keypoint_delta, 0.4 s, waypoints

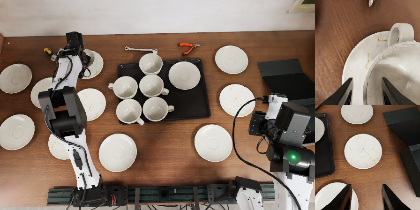R 325 679 216, 14 75 65, 99 -4 -16, 35. L -368 861 502, -35 88 32, 37 -19 91, 36. Camera 920, -1 94 35, 100 1 0

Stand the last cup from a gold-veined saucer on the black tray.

R500500500495501500504500499 L499498499499498505496500497
